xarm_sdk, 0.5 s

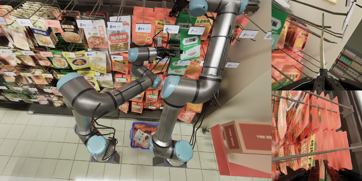R 735 -151 1494, 49 26 -83, 87 -15 47, 11. L 513 -213 1388, 27 -96 -10, -82 -29 49, 1. Camera -129 43 1941, 53 1 -85, 5 -100 2
right.set_servo_cartesian([734.6, -150.5, 1494.1, 150.5, -17.1, 90.0])
right.set_gripper_position(106)
left.set_servo_cartesian([512.8, -213.2, 1387.9, 102.1, -59.9, 5.3])
left.set_gripper_position(9)

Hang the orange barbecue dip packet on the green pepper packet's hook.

right.set_servo_cartesian([734.7, -150.4, 1493.9, 150.5, -17.1, 90.0])
right.set_gripper_position(109)
left.set_servo_cartesian([494.3, -214.1, 1397.5, 101.0, -58.1, 5.6])
left.set_gripper_position(0)
